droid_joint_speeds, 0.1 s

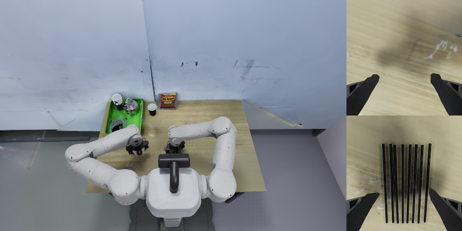R joints 2 -74 -37 -95 -22 -27 49, 348 -18 33, 0 0 -100, -35 94 0, 80. L joints 10 -26 16 -113 20 -16 -68, 330 226 78, 0 0 -100, -35 94 0, 81. Camera -195 12 1309, 56 -2 -83, -1 -100 1

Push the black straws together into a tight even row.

[0.00, 0.01, -0.01, 0.01, -0.01, -0.02, -0.01, 0.00, 0.00, 0.00, 0.00, 0.00, 0.00, 0.00, 0.00, 0.00]
